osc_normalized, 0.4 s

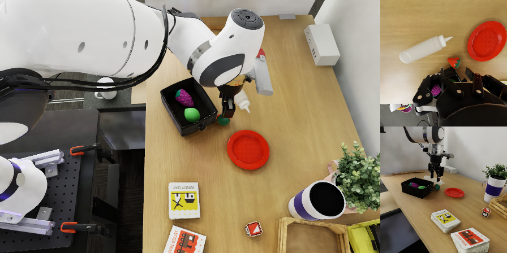R 628 205 81, 0 0 -100, -5 -100 0, 71. Camera 474 -201 777, 5 44 -90, 100 -8 2

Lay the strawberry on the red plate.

[0.032, -0.033, -0.189, 0.000, -0.002, -0.106, -0.61]
